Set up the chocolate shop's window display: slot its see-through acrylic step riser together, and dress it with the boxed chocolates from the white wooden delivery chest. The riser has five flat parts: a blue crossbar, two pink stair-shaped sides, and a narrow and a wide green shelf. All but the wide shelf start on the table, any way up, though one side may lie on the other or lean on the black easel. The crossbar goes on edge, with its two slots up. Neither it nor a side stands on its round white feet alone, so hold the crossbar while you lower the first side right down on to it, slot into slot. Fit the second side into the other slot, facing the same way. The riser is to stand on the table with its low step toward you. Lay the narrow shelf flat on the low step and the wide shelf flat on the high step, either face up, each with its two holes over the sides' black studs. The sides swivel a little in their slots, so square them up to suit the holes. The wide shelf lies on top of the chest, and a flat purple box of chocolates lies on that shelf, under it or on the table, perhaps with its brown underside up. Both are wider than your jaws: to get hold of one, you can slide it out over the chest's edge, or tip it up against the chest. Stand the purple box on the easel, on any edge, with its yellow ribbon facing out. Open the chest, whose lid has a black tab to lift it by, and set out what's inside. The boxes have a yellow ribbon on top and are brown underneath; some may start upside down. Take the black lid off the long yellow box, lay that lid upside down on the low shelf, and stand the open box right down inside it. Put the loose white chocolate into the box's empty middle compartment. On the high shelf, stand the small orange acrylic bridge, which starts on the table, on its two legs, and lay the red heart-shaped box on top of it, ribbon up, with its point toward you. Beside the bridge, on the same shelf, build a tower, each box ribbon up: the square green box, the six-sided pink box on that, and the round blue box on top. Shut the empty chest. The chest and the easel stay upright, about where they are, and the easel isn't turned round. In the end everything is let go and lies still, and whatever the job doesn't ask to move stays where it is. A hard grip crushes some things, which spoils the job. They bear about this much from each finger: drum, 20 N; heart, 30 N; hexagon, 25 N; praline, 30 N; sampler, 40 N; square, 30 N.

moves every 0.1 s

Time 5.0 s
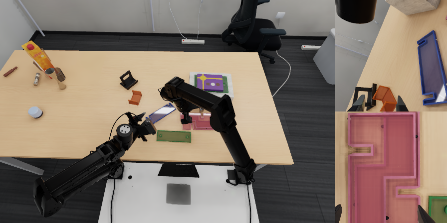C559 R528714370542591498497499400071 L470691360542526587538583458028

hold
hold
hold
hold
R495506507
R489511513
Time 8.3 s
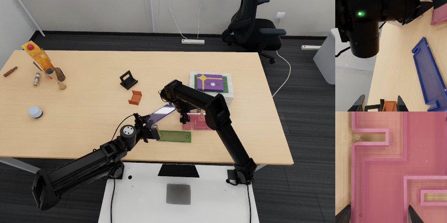C559 R526725376541591498497499400053 L477692358551524582515592463028

R496478498500501503490 L520505494509513514500
R495466496500501505490 L520505495509513514500
R488461494501502512490 L520505494509513514500
R482463493502502516490 L520505494510513514500
R477469493502503519490 L520504494510513514500
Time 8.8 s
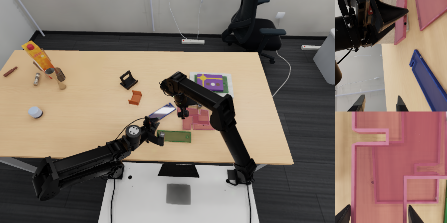C559 R520711376525597501494503400053 L486695355561527574487596476028

R474472494503503521490 L520503494510513514500
R473471495503503522490 L521502494509514514500
R473470496503503521490 L521502494509514514500
R475473496503503519490 L521503493509513514500
R477476496503503518490 L520504493510513514500
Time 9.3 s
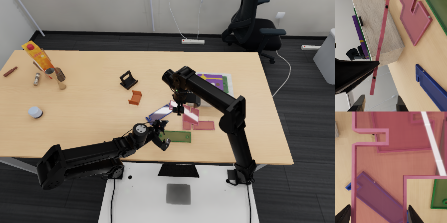C559 R510699375495600508488507401053 L495697353569532565462592494028

R485485497501502512490 L519504494510513513500
R492493498500501506490 L520504494509514513500
R496498497 L519504497507511510500
R497498498 L516504500505508507500
R497498498 L512504501504505505500
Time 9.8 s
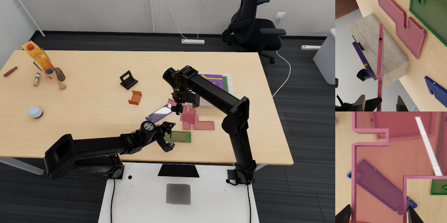C559 R507697375489599509486508401052 L503699352573538557448584511028

R497498498 L509502500503504503500
R498498498 L507501501501502501500
R498498498 L507502502
L507502503
L507502503
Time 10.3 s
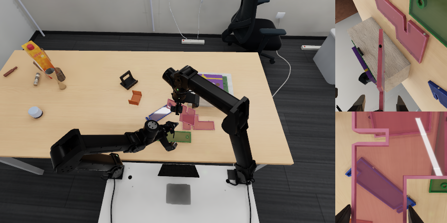C559 R507697375488599509486507401052 L507701353573539556446583513028

L507501503501501500500
L504501502
hold
hold
hold
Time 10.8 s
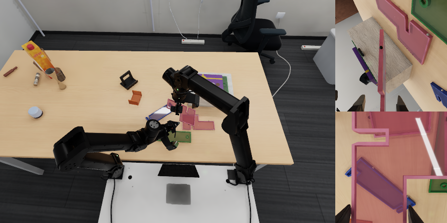C559 R507697375488599509486507401052 L508701354573538557446583514028

hold
L507503504
L513506509
L510503507
L510501506501500498500
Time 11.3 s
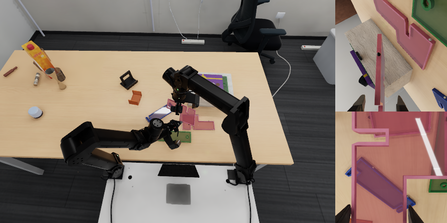C559 R507697375487599509486507401052 L511703356573539556445583514028

L511502507
L511503507
L510501506
L506500503
L504500503
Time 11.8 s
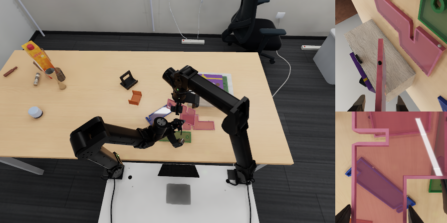C559 R507697375487599509486507401052 L516704359573538556446583514028

L505501503500500499500
L506502504
L507501504
L506501504
L503500502
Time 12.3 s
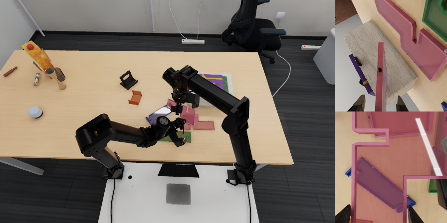C559 R507697375487599509486507401052 L518705360574538556446583514028

hold
hold
hold
L501499500500500499472
L500499500500500499472
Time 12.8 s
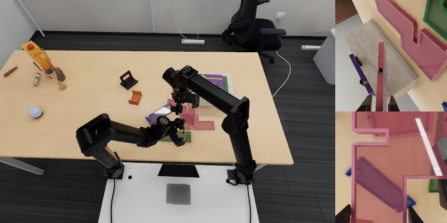C559 R507696375488599509486507401053 L518705360574537556447583514010

L500500500500500499486
L500500500501500499494
L500500500501500499494
L500500500500500500494
hold
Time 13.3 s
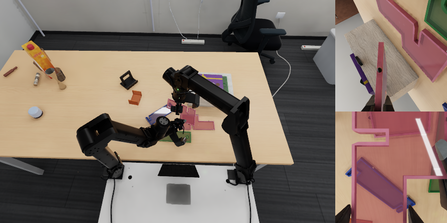C559 R507696375488599509486507401053 L518705360574536556448584515006

hold
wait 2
R500501501500500500515
R500501501500500500515
R500500500500500500513
R501501500 L501495501
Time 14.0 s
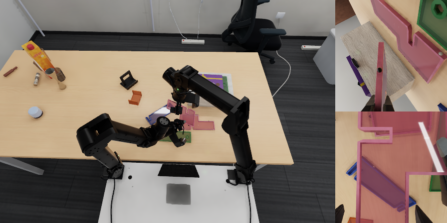C559 R507696375487599509486507401066 L518707360573539556446583514006

L502495501
L502495501
L501495501
R501501499 L501497501
R501500499 L501498501
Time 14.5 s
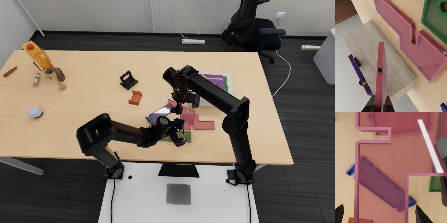C559 R507696375487599509486507401067 L518706360574538556447584514006

R502491499
R503482498 L500499500
R504474496 L492496493499499499494
R505473495 L485493486498498498494
R504485495 L478492479496498498494
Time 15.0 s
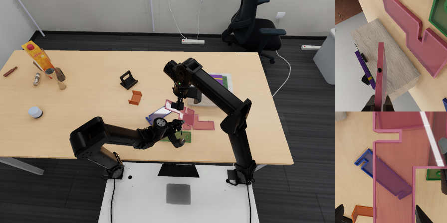C559 R508685374486598510486508401067 L515702357575535556450586514006

R503497496 L473495477494497499494
R501504498 L471495475493496500494
R500503499 L480501484494497501494
R499502500 L479502485494497501494
R499502500 L473500481493496500494
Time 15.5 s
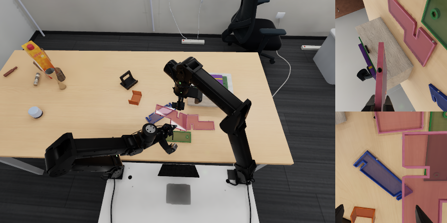C559 R508685374487599509486507401067 L505696347575535556454589506006

L470496478493495499494
L468500490490493498494
L465505501486492497494
L466507513483491495494
L470508518482491493494
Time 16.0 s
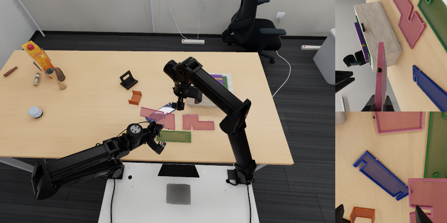C559 R508685374487599509486507401067 L489693348570538560464592485006

L472506521481492492494
L474501522482492490494
L486501511488496494494
L488503508489497494494
L486503510489497494494
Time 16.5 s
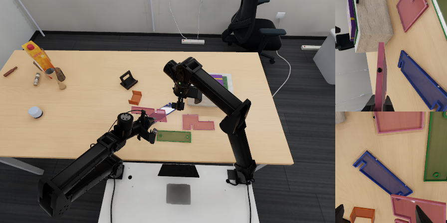C559 R508685374487599509486507401067 L479694357567542561478590462006

L484502513489495494494
L492501506492499496494
L494502504493500496494
L494502504493499496494
L494502505493498497494
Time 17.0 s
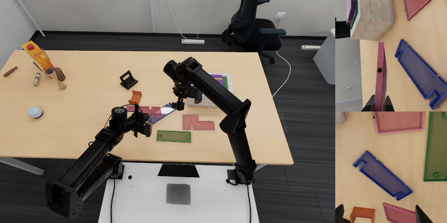C559 R508685374487599509486507401067 L474694362566544561487587452006

L495501504494499497494
L496502502495500497494
L496502502495500497494
L496502502494500497494
L497502502494500497494
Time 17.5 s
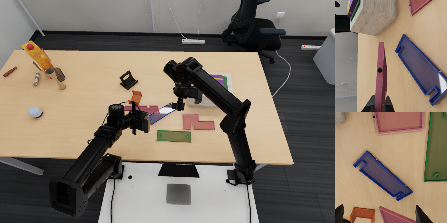C559 R508685374487599509486507401067 L471693365565545561492584447006

L499502500496501498494
L501502498497501499494
L502502497498502499494
L502502497
L502502497
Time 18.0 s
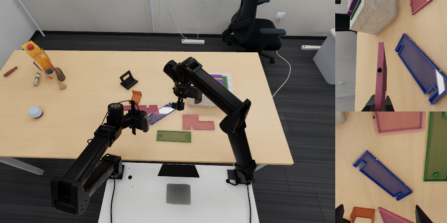C559 R508685374487599509486507401067 L470693365566545561493584446006

L502503497
L501502498
L500502499
hold
L489500509493496496494
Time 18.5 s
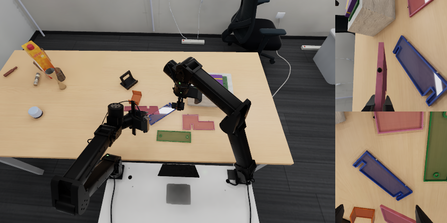C559 R508685374487599509486507401067 L470694365567546559494582443006

L478499519488492492494
L472498524485490490494
L474498523484491489494
L475498522483491488494
L475499522483491488494
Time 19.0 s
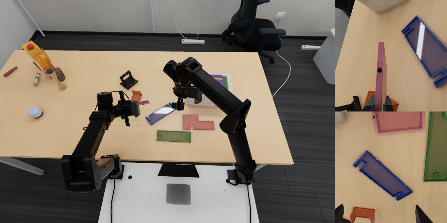C559 R508685374487599509486507401067 L457693378563550559516566426006

L474500521483491488494
L474500521483491488494
L475499521483491487494
L476499520483491487494
L476499520483491487494
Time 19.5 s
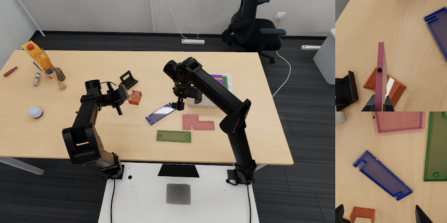C559 R508685374487599509486507401067 L443692391562555556538542418006

L476499519483491487494
L476499519482491486494
L477499519482491486494
L478498518482490485494
L478498518482490485494
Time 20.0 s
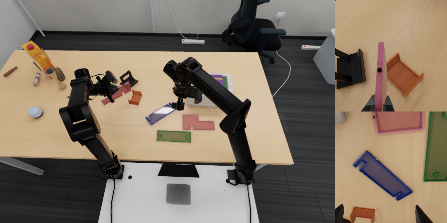C559 R508685374487599509486507401067 L431692402561559553555516418006

L478498518482490485494
L478498518482490485494
L484499521483491486494
L489501524484492486494
L501505527487494489494
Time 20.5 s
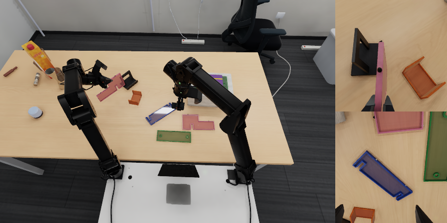C559 R508685374487599509486507401067 L419692417562561549569486429006

L511508528490496491494
L517509529493498493494
L515510530494498494494
L512509528495497496494
L510508524495497497494
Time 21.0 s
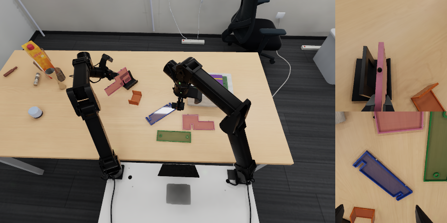C559 R508685374487599509486507401067 L425697433565560546570476433006

L508506519496497497494
L506504510496498497494
L505504508496499498494
L505503508497499498494
L505504506497499498494
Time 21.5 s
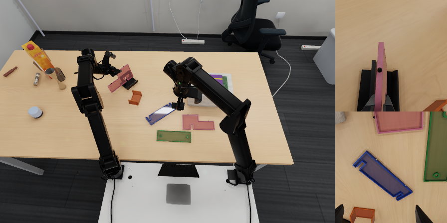C559 R508685374487599509486507401067 L427699440565560547571474435006

L505503504497499498494
L504502504497499498494
L504502504497499498494
L504503503497499498494
L505503503496500498494
